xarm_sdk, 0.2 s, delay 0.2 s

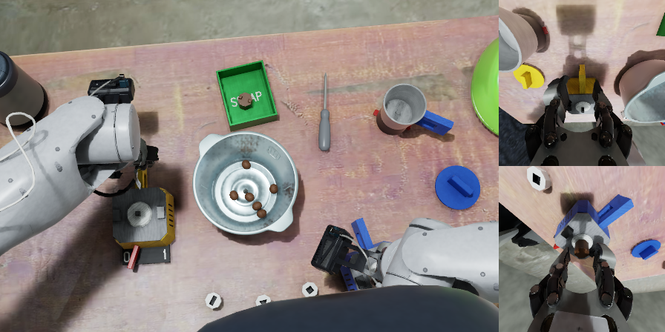R 213 -196 100, 0 -1 -100, 86 -51 0, 45. L 440 201 94, 9 0 -100, -3 -100 0, 40. Camera 194 27 1082, 22 -2 -98, -9 -100 0
right.set_servo_cartesian([212.9, -196.1, 99.8, 179.9, 0.6, 59.4])
right.set_gripper_position(315)
left.set_servo_cartesian([440.0, 200.8, 93.9, 179.9, -5.1, -1.5])
left.set_gripper_position(285)

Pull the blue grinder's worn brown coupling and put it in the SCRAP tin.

right.set_servo_cartesian([211.6, -197.0, 92.7, 179.9, 0.8, 58.9])
right.set_gripper_position(0)
left.set_servo_cartesian([441.3, 200.9, 95.8, 179.8, -5.4, -1.5])
left.set_gripper_position(293)
